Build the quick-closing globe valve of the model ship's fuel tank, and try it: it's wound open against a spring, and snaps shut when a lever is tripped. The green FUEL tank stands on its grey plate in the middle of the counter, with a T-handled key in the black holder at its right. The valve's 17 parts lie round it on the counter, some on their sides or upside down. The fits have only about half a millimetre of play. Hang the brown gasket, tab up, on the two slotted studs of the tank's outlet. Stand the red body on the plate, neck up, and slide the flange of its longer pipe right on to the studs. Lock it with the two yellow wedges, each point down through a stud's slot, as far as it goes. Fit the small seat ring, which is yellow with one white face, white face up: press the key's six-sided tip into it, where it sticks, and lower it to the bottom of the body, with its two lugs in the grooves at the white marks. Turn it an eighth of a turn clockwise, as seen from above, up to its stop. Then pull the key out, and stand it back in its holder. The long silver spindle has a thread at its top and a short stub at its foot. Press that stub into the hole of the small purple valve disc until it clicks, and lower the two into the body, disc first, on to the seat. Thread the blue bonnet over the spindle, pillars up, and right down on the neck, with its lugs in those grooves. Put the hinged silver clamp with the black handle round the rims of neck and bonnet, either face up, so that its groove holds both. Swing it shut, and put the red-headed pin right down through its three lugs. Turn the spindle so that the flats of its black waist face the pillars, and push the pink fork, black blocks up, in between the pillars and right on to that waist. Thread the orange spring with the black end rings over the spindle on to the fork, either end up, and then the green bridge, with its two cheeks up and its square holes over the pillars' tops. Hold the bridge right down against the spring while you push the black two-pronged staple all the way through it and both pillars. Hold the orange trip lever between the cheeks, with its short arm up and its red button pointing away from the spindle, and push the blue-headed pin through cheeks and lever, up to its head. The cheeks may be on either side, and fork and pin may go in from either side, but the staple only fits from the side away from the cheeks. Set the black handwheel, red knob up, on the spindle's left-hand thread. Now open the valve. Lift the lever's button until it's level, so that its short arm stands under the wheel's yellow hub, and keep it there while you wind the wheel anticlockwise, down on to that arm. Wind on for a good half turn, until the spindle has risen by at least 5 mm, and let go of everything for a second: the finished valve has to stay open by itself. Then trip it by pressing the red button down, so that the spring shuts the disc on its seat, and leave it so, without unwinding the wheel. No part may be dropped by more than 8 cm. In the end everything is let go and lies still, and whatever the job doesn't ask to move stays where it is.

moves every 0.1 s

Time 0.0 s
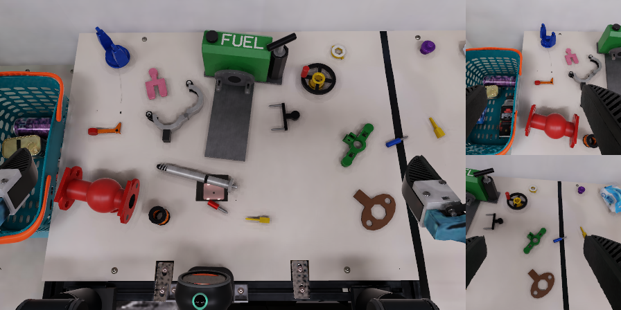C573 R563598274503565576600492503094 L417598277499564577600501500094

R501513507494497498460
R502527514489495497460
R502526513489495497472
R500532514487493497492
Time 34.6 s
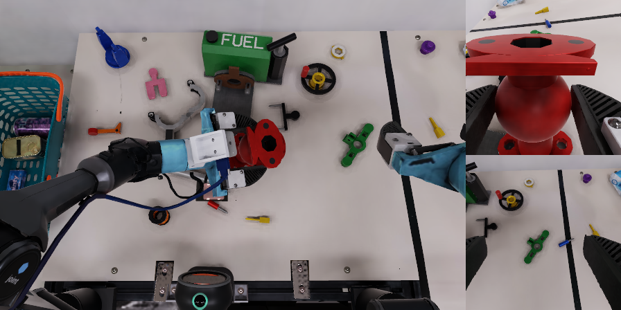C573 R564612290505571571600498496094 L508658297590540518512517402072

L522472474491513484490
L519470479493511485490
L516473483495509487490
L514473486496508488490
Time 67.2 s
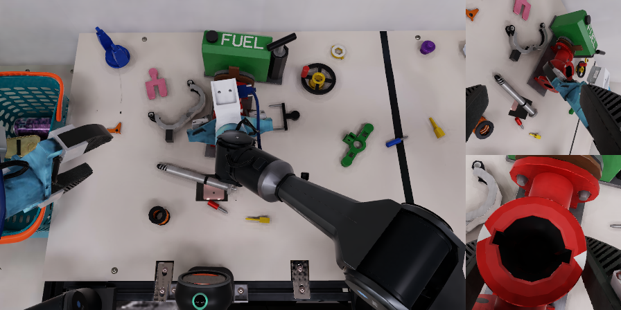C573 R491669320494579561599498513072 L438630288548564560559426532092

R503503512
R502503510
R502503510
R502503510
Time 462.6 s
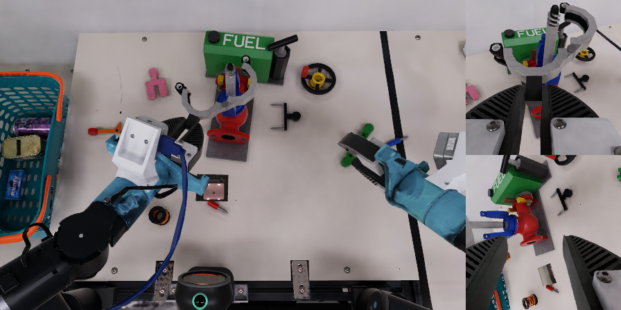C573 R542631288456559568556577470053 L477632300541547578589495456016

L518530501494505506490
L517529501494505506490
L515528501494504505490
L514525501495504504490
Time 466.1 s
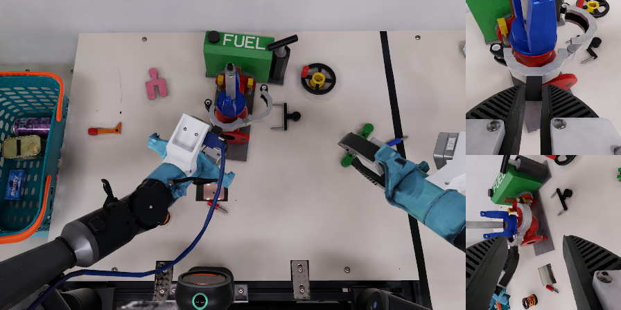C573 R542631288456559568556577470053 L485656306538561569587500451016

L502500507
L501500504
hold
hold
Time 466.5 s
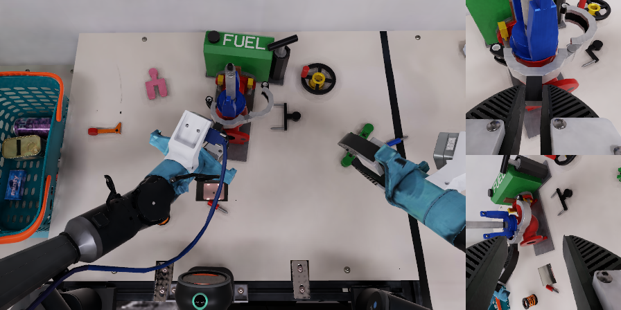C573 R542631288456559568556577470053 L485656307538561569587501451016

hold
L498501500
L498501500
hold
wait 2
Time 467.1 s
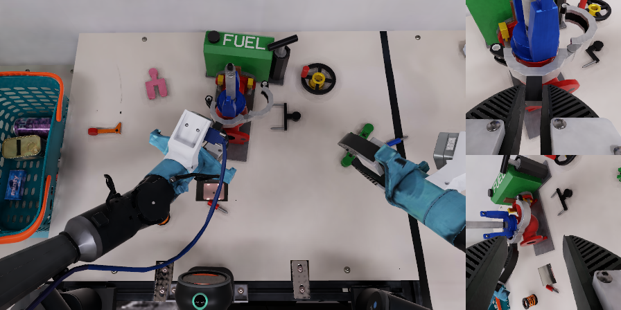C573 R542631288456559568556577470053 L485656307538561569587501451016

hold
hold
hold
hold
hold
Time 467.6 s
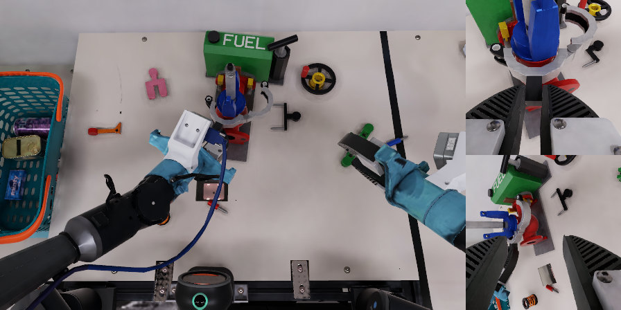C573 R542631288456559568556577470053 L485656307538561569587501452016

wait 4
L500499500
L500498500
hold
hold
hold
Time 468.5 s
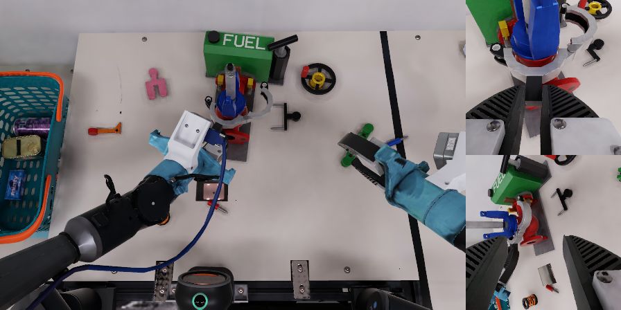C573 R542631288456559568556577470053 L485656307538561569587501451016

hold
hold
hold
L501498501
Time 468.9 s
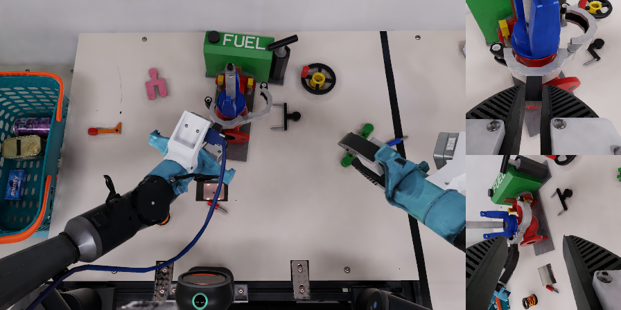C573 R542631288456559568556577470053 L485656307538562569587501451016

L501498501
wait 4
L500498501501500499490
hold
hold
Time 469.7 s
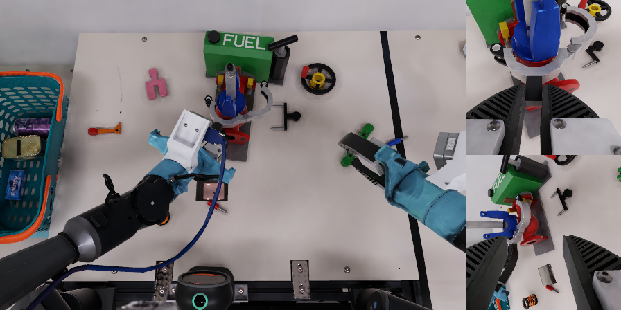C573 R542631288456559568556577470053 L485655307538561569588500452016

hold
hold
hold
hold
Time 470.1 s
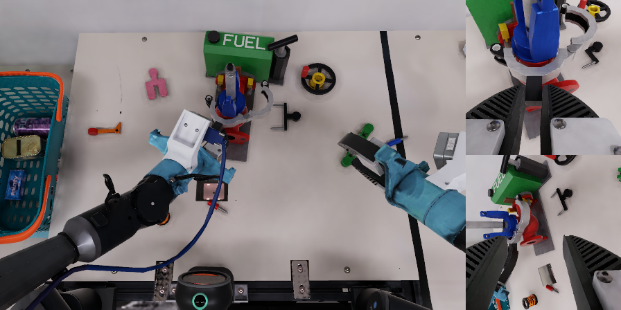C573 R542631288456559568556577470053 L485655307539561570587500451016

hold
hold
L499502499501500500490
L499502499
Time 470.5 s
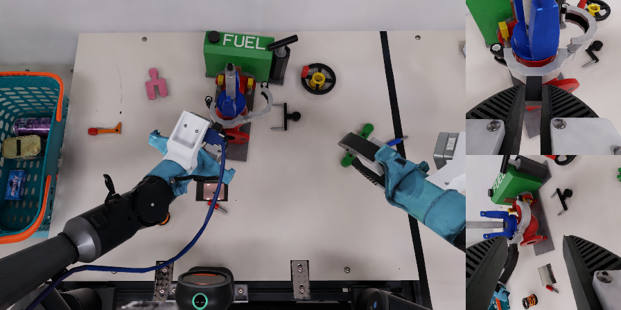C573 R542631288456559568556577470053 L485656307539561569587500451016

hold
hold
L499499502
L498499502
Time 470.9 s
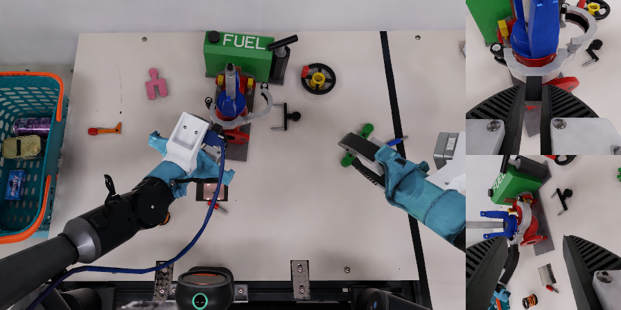C573 R542631288456559568556577470053 L485656307539560570587500451016

L499499502
hold
hold
hold
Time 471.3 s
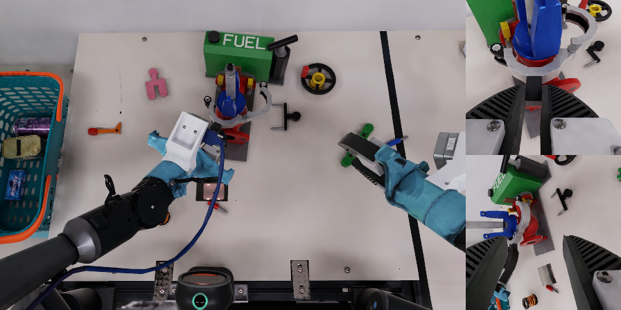C573 R542631288456559568556577470053 L484656307538560570588500452016

hold
L501500500
L502500501499500500490
L502500502
L503500503
L504500504
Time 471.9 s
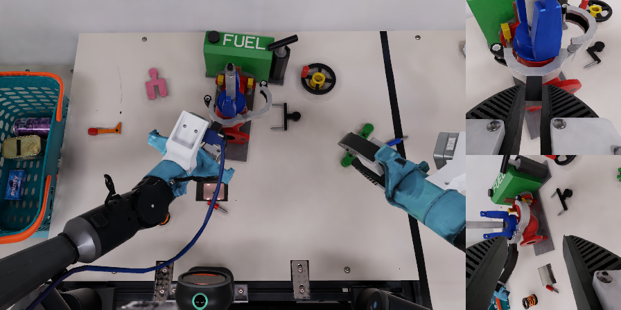C573 R542631288456559568556577470053 L485656307538560570588501452016

L505501504
L506501505
L507501506
L506501505
